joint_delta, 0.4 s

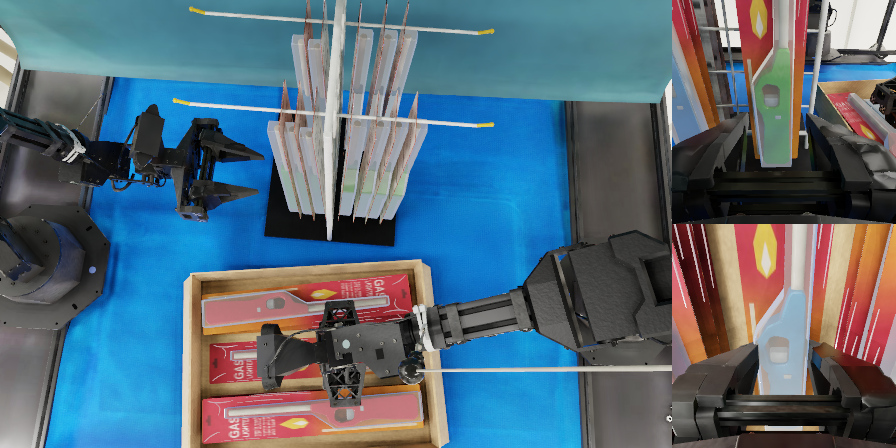R joints 14 31 2 1 59 6, -112 -32 18, 0 -3 -100, 99 12 0, 36. L joints 47 12 63 -130 80 167, 140 122 153, -3 -100 -1, -100 3 2, 50. Camera -141 -16 916, 27 1 -96, 6 -100 1

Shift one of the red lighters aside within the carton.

R500486493500519500464 L474450482636410347501
